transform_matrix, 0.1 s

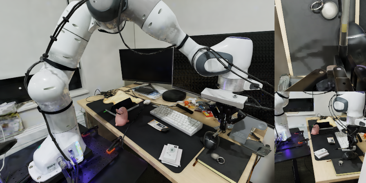R 386 -549 135, 2 -1 -100, 31 95 -1, 10. Camera -214 -557 488, 75 56 -35, 59 -81 -4
matrix: -0.951 0.308 0.024 0.386 0.308 0.951 -0.015 -0.549 -0.027 -0.007 -1.000 0.135; gripper: 0.010

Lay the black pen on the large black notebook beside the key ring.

matrix: -0.997 0.079 0.003 0.411 0.079 0.997 0.003 -0.604 -0.002 0.003 -1.000 0.086; gripper: 0.000
